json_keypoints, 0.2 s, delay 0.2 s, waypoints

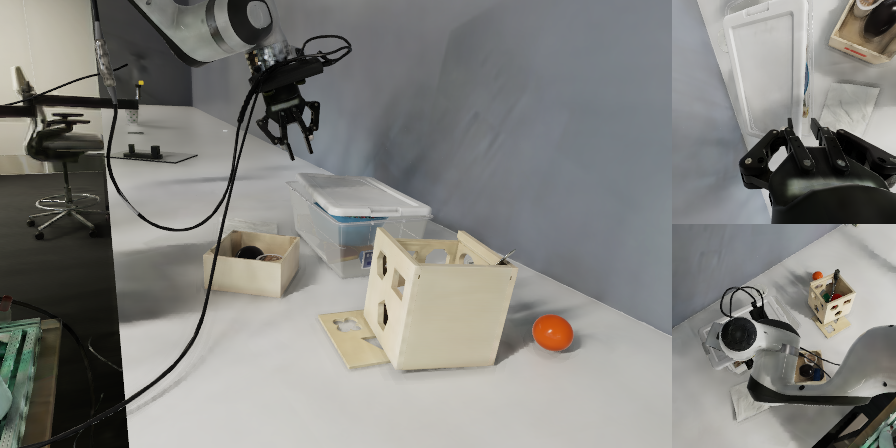R 580 271 196, 33 -6 -94, -93 16 -34, 37. Camera 208 -636 356, 44 85 -31, 90 -44 5
{"arm": {"points": [539.8, 278.0, 308.4, 606.4, 266.6, 205.2, 553.5, 276.0, 185.9]}}

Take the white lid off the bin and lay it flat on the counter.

{"arm": {"points": [547.7, 275.6, 284.1, 614.3, 263.6, 180.9, 561.0, 273.8, 161.5]}}
